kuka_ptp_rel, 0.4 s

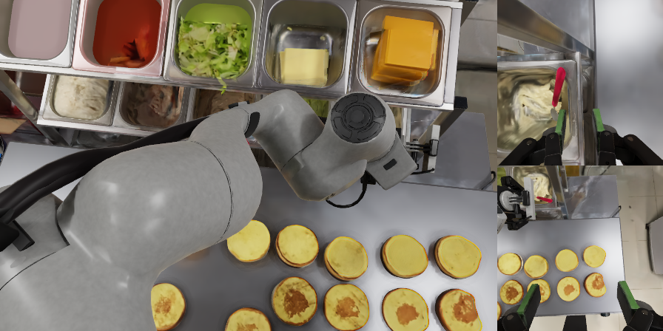R joints -4 -63 -7 -160 -4 127 -5, 351 -367 394, 49 -2 -87, -1 -100 2, 91. L joints -28 34 -15 -100 16 158 44, 572 -217 152, 31 -31 -90, -94 1 -33, 36. Camera 180 -2 926, 40 4 -92, 11 -99 0

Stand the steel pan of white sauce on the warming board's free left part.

L: PTP_REL {A1 -0.10, A2 0.43, A3 0.21, A4 -0.10, A5 0.13, A6 0.57, A7 -0.05}
L: GRIP(36.2)
